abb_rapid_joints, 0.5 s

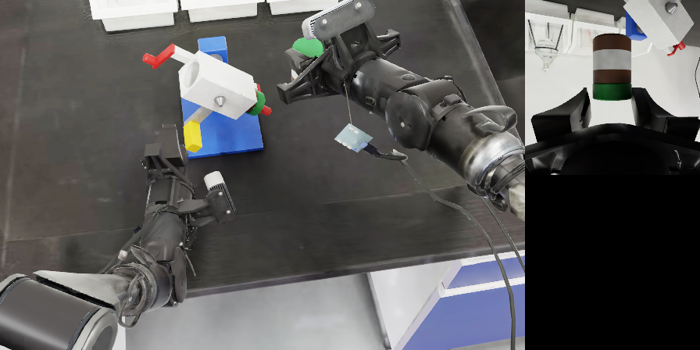R joints 22 109 -88 12 10 -12, 535 -84 265, 84 36 -40, -40 92 0, 40. L joints -29 128 -59 -22 -62 90, 514 111 119, 99 -15 -7, 9 14 99, 45. Camera 13 50 819, 52 -7 -85, -14 -99 0
T_ROB_R: MoveAbsJ [21.5,108.8,-88.1,11.9,9.8,-11.7], vmax, fine, tool0;
T_ROB_R: g_MoveTo 39.8;
T_ROB_L: MoveAbsJ [-28.9,127.8,-58.7,-22.2,-62.5,90.0], vmax, fine, tool0;
T_ROB_L: g_MoveTo 45.0;

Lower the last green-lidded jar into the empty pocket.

T_ROB_R: g_MoveTo 0.0;
T_ROB_L: MoveAbsJ [-38.7,132.2,-65.8,-46.6,-62.2,77.6], vmax, fine, tool0;
T_ROB_L: g_MoveTo 48.3;
